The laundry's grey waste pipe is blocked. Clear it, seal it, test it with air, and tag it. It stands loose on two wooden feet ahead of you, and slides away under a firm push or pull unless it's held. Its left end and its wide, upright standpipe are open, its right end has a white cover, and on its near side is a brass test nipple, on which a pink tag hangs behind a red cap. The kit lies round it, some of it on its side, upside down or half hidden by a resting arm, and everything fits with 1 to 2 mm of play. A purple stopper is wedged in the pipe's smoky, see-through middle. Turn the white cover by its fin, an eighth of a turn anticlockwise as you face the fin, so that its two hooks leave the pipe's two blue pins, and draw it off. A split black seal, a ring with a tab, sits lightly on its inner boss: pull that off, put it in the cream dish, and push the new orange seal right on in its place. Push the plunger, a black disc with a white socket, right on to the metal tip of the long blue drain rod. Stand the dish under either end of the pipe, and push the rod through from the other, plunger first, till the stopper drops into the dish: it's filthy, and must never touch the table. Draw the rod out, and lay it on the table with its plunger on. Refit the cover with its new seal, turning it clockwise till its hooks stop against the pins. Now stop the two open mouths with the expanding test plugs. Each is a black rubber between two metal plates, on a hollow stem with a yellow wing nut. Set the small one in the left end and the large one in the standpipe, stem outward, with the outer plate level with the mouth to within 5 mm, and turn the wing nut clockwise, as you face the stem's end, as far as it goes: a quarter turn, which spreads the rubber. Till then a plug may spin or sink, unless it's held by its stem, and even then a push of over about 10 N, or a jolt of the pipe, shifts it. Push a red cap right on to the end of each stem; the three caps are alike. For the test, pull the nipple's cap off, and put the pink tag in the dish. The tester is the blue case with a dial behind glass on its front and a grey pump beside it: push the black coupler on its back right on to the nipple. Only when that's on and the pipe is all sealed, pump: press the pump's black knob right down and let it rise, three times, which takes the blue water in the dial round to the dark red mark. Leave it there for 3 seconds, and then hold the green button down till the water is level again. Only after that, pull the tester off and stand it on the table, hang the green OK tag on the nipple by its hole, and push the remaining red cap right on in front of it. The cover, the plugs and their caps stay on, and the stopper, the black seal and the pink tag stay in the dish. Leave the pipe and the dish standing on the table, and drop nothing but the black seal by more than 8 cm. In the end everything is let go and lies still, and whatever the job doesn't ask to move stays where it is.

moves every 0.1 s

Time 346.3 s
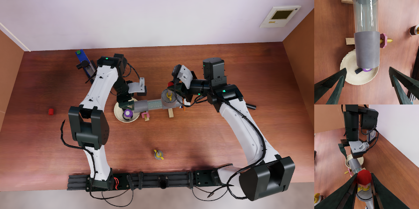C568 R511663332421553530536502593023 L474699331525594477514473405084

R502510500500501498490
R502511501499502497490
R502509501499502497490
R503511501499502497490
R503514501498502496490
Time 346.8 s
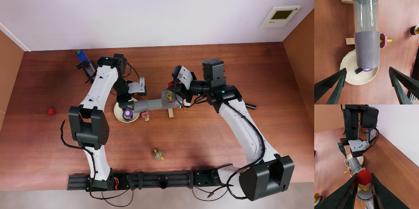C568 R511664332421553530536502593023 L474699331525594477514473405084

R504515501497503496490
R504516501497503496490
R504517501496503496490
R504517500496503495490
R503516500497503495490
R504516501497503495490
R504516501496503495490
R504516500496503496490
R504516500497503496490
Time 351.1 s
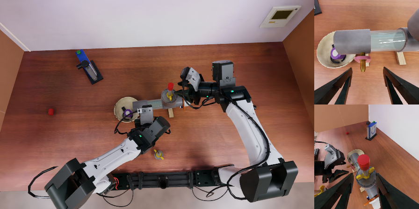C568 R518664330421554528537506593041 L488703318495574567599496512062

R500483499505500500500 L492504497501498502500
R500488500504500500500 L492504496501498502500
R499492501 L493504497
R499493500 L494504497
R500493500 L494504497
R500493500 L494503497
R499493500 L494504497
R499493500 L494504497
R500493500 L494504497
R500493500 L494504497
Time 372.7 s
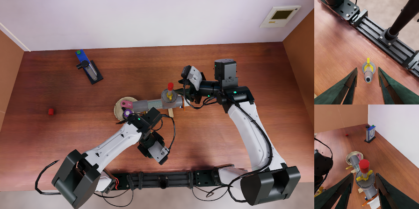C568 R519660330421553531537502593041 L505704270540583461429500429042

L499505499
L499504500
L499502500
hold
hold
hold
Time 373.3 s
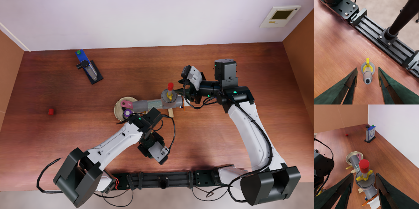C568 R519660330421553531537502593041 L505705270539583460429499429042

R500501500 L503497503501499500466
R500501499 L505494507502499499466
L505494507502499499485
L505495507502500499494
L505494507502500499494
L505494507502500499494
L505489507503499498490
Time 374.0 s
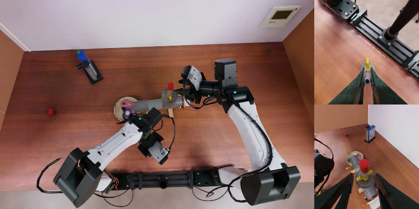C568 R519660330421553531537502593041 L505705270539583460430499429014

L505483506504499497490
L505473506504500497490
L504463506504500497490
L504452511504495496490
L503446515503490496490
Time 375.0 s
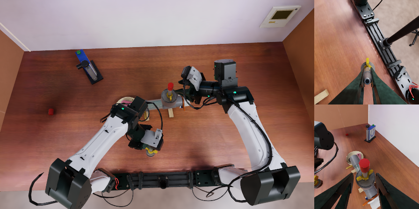C568 R519661330421553530537502593041 L497691278547580463468477408014

L478491523478455505490
R500500500 L477492521476455504490
R500501500499500500500 L477493520475455504490
R502503492502498497500 L477491523475456502490
R504504485504497494500 L478489526475456501490
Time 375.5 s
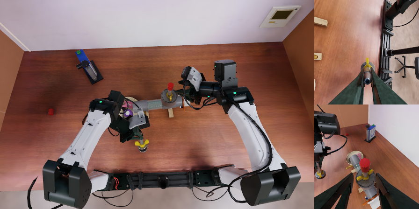C568 R519661328421553530536501593041 L486690290560575473524451416014

R509504467507495490500 L477491526474456500490
R514503455509494486500 L477491526474456499490
R513505453510496483500 L476490526473456498490
R509508459510498482500 L476490526472456497490
R490522477508498479500 L476490528472457495490
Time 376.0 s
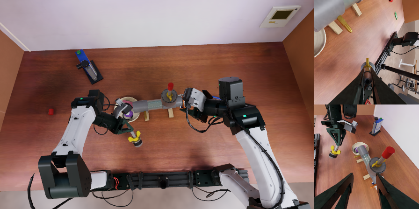C568 R523662310429563532530486594041 L475691300571569485561429464014

R475532493507499477500 L475488531472456494490
R458536508508498477500 L474487533473456493490
R450535517509498477500 L473486534473456492490
R446537519509498477500 L473486535473457490490
R445533520511498478500 L472486535473457489490
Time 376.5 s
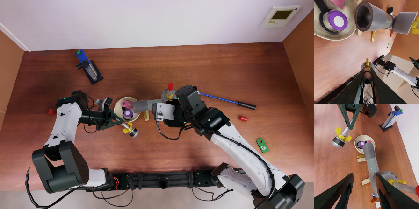C568 R502676309444577531508468594041 L463692309579561502558424528014

R445523521513497481500 L471486535472457487490
R445518520513497483500 L470485535472457486490
R452515518511497486500 L469485535472457484490
R457513515510497488500 L469485535471458482490
R467508513508498491500 L471489532473460481490
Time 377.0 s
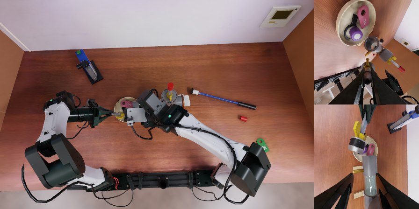C568 R483686313456583534492459591041 L450693320581554523520438576014

R471505510506498493500 L472494529475463481490
R481502508505499496500 L478507522482473485490
R487501506503499497500 L484521516488481488490
R492501505502500498500 L494535508492489491490
R493500505 L501541502493493493490
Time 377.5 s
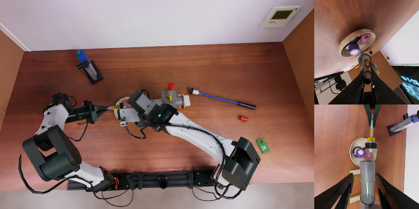C568 R479687315458583536489456589041 L443703328578551537491450586014

R493500504 L508530500495495494490
R493500504 L513517501496496494490
R493500504 L514503502499498496490
R493500503 L514497502500500497490
R493500503 L509493502501500497490
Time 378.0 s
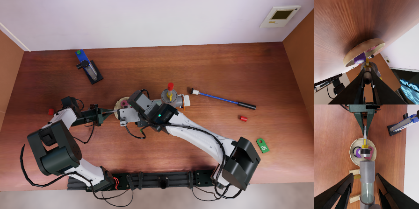C568 R479687315459583537489456589041 L447712327578551537488454588014

R493500503 L504491503502499497490
R493500503 L502490503503499498490
R493500503 L502490503503499498490
R495501502 L501489503503499498490
R498502502 L501489503503500498490
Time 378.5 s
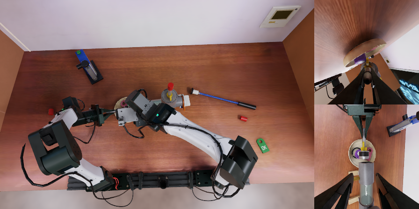C568 R477687315459583537489455589041 L448713327578551537487455588014

L501489503503500498490
L501489503503500498490
L501489503504500499490
L501489503504500499490
L501489503503500498490
L501489503503500498490
L501489503503500498490
L501489503504500499490
L501489503504500499490
L501489503503500499490
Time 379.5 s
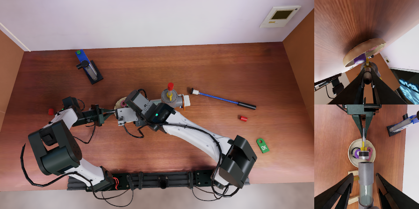C568 R477687316459583537489455588041 L448712327578550537487455588014

L501489503503500499490
L500489503503500499490
L500489503503500499490
L500490504504500499490
L500490504504500499490
L500490503503500499490
L500490503
L500490504503500500490
L499490504504500500490
L500490504503500500490
L500490503503500500490
L500490503503500500490
L500490503503500500490
L500490504503500500490
L499490504503500500490
L499491504503500500490
L499490504503500500490
L499490504503500500490
L499490504504500500490
L499491504503500500490
L499491504503500500490
L499491504503500500490
L499491504503500500490
L494488507505500500490
L488485509507501501490
L485486510505501501490
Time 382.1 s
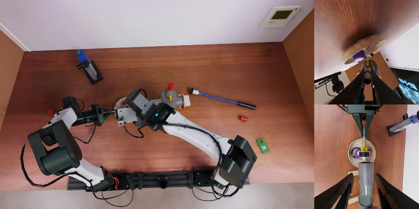C568 R477687316459583537489455588041 L448710327579549537487455588014

L484489510504500501490
L493494506502500500490
L501498502500500499490
L505498501
L506499501
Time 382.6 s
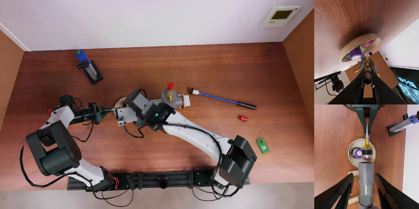C568 R477687316459583537489455588041 L447708328579548537487454588014

L509499501
L508499500
L506499498500500499490
L504499498
L503499499
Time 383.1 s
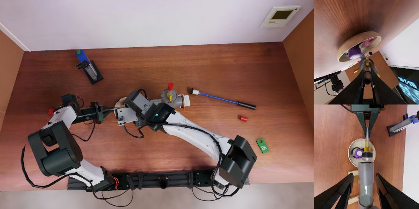C568 R477687316459583537489455588041 L449708329580548537487454588014

L503499499
L502502498
L502505497499500500490
L502506496
L502505497
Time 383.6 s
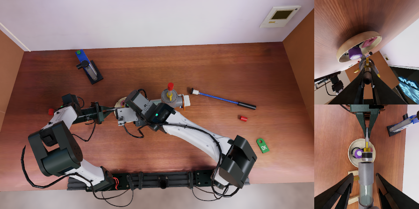C568 R477687316459583537489455588041 L449708329580548537487454588014

L501505497
L501504498
L501504498
L501504498
L501504498
L501504498
L501504498
L501503498
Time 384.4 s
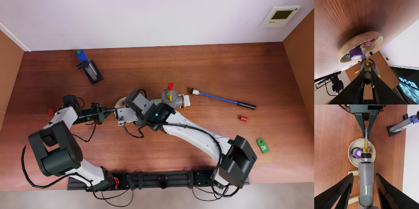C568 R477687316459583537489455588041 L449709328580548536487454588014

L500502499
L500502499
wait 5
L498502500
L497502500499500501490
L498502501498499501490
L499501502497499500490
L501501502498500501490
L503501502
L502501502
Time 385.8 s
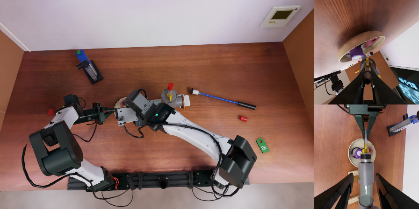C568 R477687316459583537489455588041 L451709328580548536487456589014

L501501502
hold
hold
hold
hold
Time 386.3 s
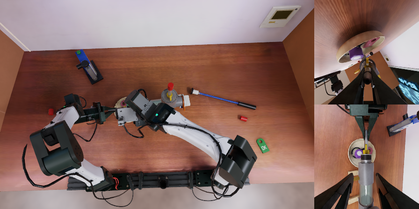C568 R477687316459583537489455588041 L451709328580549535487456589014

hold
hold
hold
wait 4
L501499500
L504499501500499499490
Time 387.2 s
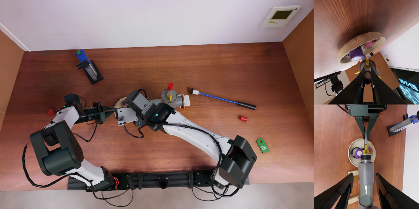C568 R477687316459583537489455588041 L451710328579549536488456589014

L506500501
L508499500
L509498500
L511498500
L511499500
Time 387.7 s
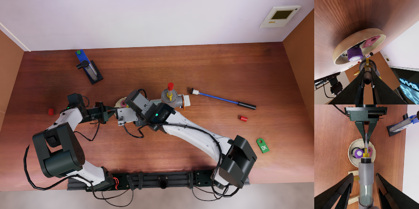C568 R477687316459583537489455588041 L454710329579549536488455588014

L508500500497499499490
L506499500497499499490
L506499501
L506499501
L506499500500500500490
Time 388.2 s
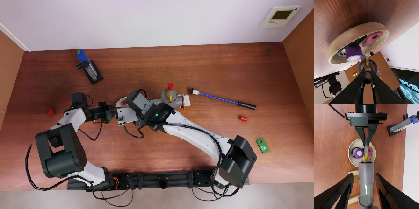C568 R477687316459583537489455588041 L457710329580549535487456589014

L506499500501500501490
L504499500
L503499500
hold
hold
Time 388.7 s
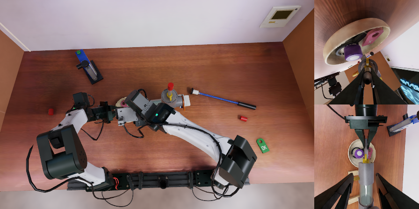C568 R477687316459583537489455588041 L459710329579549536488455589014

hold
hold
R498503501
R497506503
R492514507
R488519510
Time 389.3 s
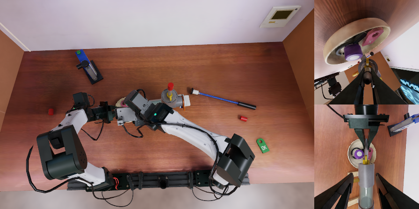C568 R475690317460584537489455589041 L459710329579549536488456589014

R486524512
R487524513
R491515509
R492512509
R491509510
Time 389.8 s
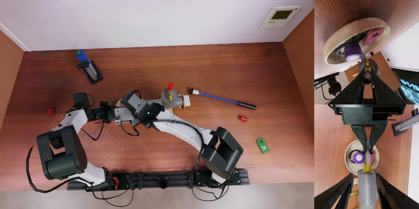C568 R471698320460584537488456589041 L459709329579549536488456589014

R491509510
R493511508
R493508507
R494506507
R494506507
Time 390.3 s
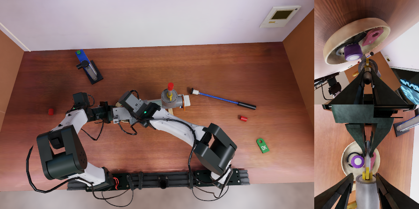C568 R469703322460584537488456589041 L459709329579549536488456589014

R496504506
R496504506
R496504506
R496504506
R497503505
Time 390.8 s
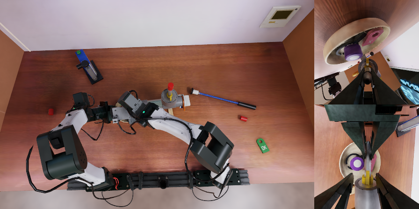C568 R467705323461584537488456589041 L459709329579549536488456589014

R498501505
R498499505
R498499504
R498499504
R499499504
R499499504
R499499504
R499499504
R499500504
R499499504
R499499504
R499500504
R499499504
R499499504
R499499504
R499499504
R499500504
R499500504
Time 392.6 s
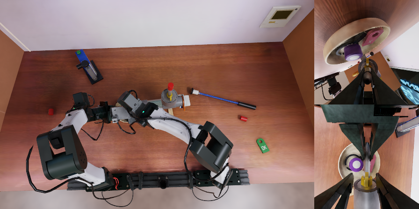C568 R467705323460584537488455589041 L459709329579549536488456589014

R500500503
R500500502
R501500502
R501500502
R501500502
R501500502
R501500502
R501500502
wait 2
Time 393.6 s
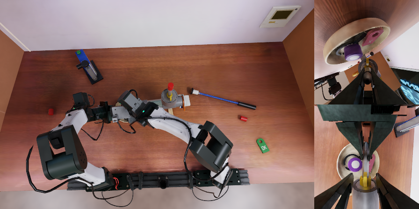C568 R467705324460584538488455588041 L459709329579549536488455589014

hold
hold
R500500500 L498503499499500499490
R499500500 L497505498498500498490
L497506497497499498490
R499500501 L498506497497500498490
L498506497497500497490
L498506498497500498490
L498506498498500498490
L499503499499500499490
L499501500500500499490
L500500500
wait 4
L497500502
L495501504500500500490
R500500499500501500500 L494500506
L494500506
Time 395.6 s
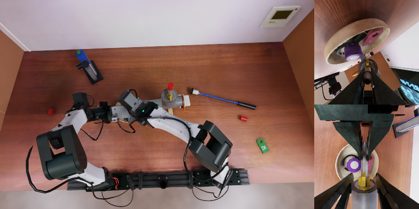C568 R466705324460583538489454588041 L458709329579549536488455589014

L494500507
L495501507
L495501506
L498501504
L500501502
L501501500
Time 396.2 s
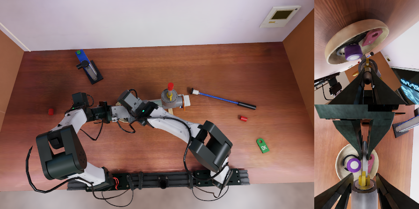C568 R466705324460583538489454588041 L458709329579550536488455588014

hold
hold
hold
hold
R501501499501499500460 L500501502499500499490
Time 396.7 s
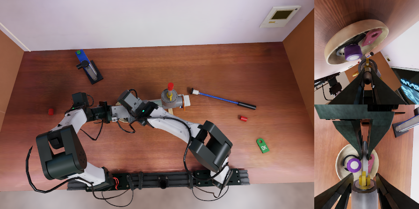C568 R466705324460583538489455589029 L458709329579549536488455588014

R501502499501499500460 L500500504
R501502499501499499483 L499500504
R502502499501499499495 L499500504
R501494500502499501495 L499500504
R501486501503499502495 L499500504
R501486499507499502495 L499501503498501499490
R500487497510499501495 L499503503496501499490
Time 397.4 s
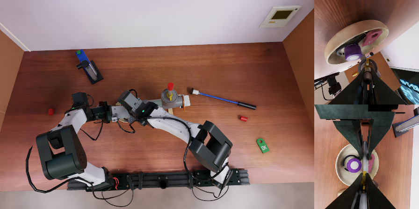C568 R466705324459583539490454588006 L458709330579550536488456589014

R502487497517500501495 L499502504492500499490
R503487497522500501495 L499502504487500498490
R504487496525500501495 L499502504485500498490
R506488495525500501495 L501502504486500497490
R507496495525499499495 L501502504490501498490
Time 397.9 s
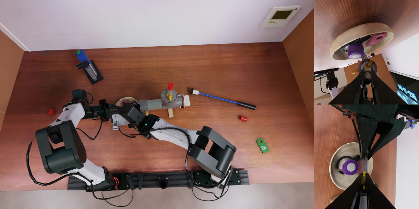C568 R465706324457568559492432573006 L457710329580553528487470594014

R507502494522499497495 L502502505493501498490
R508503495516499496495 L502502505496501499490
R508502494517499496495 L502501505
R506502493520499497495 L501501505
R506504492522499497495 L500502505
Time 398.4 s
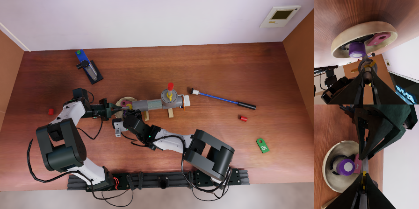C568 R466707324455550574494416554006 L458710329581553526486475596014

R505504492523498497495 L499502505
R504505491523498496495 L499502505
R504505490523498496495 L499502505
R503506490523498496495 L499502506
R502506489523498495495 L499502506
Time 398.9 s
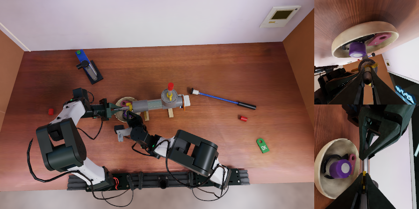C568 R466708325454523586497403524006 L458710328581553525486476596014

R501506489518498497495 L499501506
R500505489514498499495 L499502506
R500504489510498498495 L499501506
R500504489506497498495 L499501506
R499502489503497498495 L499501506
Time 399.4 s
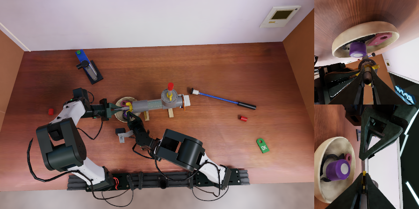C568 R466709325453508588499400509006 L458710328581553525486476596014

R499502489502497498495 L499501506
R499502490501497498495 L499501504
R499502490501497498495 L500500501502501501490
R499502490501497498495
R499502490501498498495
R499502490501498498495
R499502490501497498495
R499502490501497498495
R499502490501497498495
R499502490501497498495
R499502490501498498495
R500502490501498498495 L500501502498500500490
R500502490501498498495 L500501503495500499490
R499502490501497498495 L500501504489500498490
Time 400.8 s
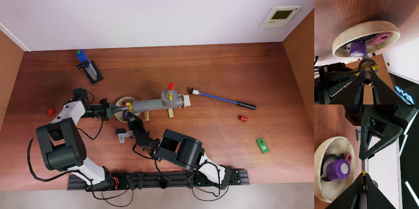C568 R466709325454508588499400508006 L458710328581553523486479597014

R499502491501497498495 L499502505485500498490
R499502492501498498495 L499502506482499498490
R499502492501497498495 L498502506482499499490
R499502492501497498495 L498502506482499499490
R498502492501497499495 L498502506482499499490
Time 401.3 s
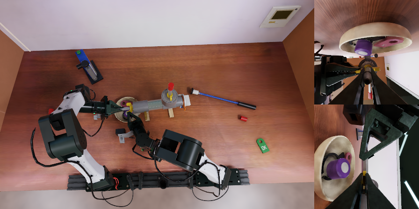C568 R467709325454508589498400508006 L459710327584554509487503599014

R498502492500497499495 L498501506486499499490
R498502492500497499495 L498501507490499499490
R498501492500497499495 L498501507494499500490
R498502492500496498495 L497501507495498500490
R498502492500496498495 L497501506495497500490
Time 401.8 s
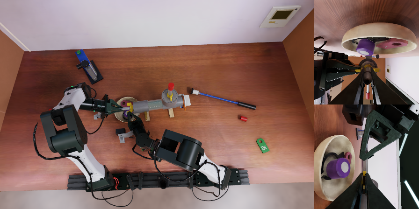C568 R467709325455508589499400508006 L459710327584554504489511599014

R497501492500496498495 L497501506495497500490
R497501492500496498495 L497501506496497500490
R497501491501496498495 L497501506495497500490
R497501492501496498495 L497501506495497500490
R497502492500496498495 L497501506496497500490
R498498497501499499495 L499499503498498500490
R499495502501501501495 L501496500499499500490
R501493499501501501521 L498494502500499500523
R501491496501500501521 L495492503502500501523
R505492490501500501514 L490493502501500501517
R509491486501501501500 L484495500500501501500
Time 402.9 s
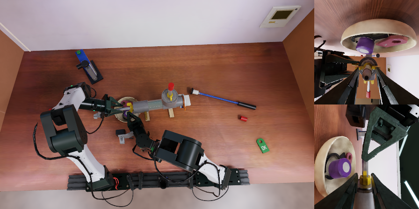C568 R467710323454508589498400508025 L459708327585553503490509599036

R515489481500502501500 L472494497502505505500
R519484480498503502500 L459496495504508509500
R517468489495505504500 L445501493512516519513
R515457499492507506500 L436505490518522526513
R515450505490508507500 L429510488521527532506
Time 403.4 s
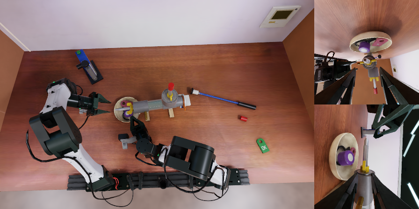C568 R472706318458518589492402516025 L442704327577564503503492600048

R517451505489508506500 L426512487522530534500
R517455506488507505500 L427513484522531534500
R513453508488507505500 L428512482522532534500
R511449511488508506500 L427507484524532535500
R510446511488508507500 L428504483524532535500
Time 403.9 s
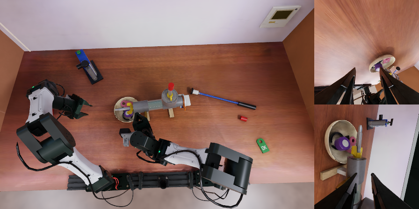C568 R480696317469540586482409536025 L415708327548587510544466583048

R510456510485509507500 L431505481522532534500
R510467510483509506500 L433507480521532533500
R514484511478511504500 L436507481521531532500
R517495512475512502500 L438506481521531532500
R518502513474513501500 L440505483522531531500
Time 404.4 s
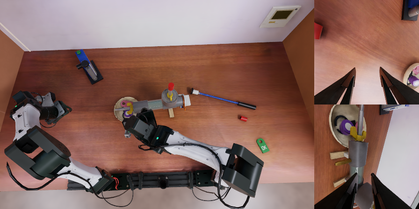C568 R490691319487567573480426564025 L386710327516592536583468546048

R516511514474513498500 L442505485522531531500
R514516512477512497500 L447505486521528529500
R512514511481510497500 L451505488521526527500
R508507509487508499500 L463512492514518518500
R506503509491506499500 L473523495508510510500
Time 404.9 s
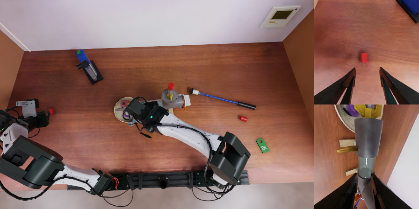C568 R498696321505585553485448584025 L361707325493578562599498513048

R502500507495504501500 L490530498501505502500
R501499505497503502500 L499528500498502498500
R500498503 L503520498498500496500
R500497503 L502516496498498496500
R500497503 L502514496498498496500
